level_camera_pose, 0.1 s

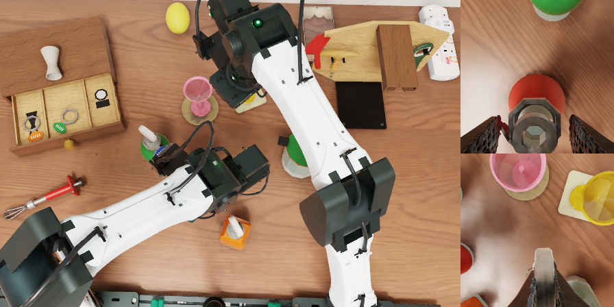R 11 678 357, -14 98 15, 74 0 67, 11. L -81 775 190, -30 91 28, 68 0 74, 52. Camera 869, 0 95 32, 100 0 0
R503669339486598515574500567011 L480694297470591528568500574052

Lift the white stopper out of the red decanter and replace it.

R503669339486598515574500567000 L480690299469591527567500574052
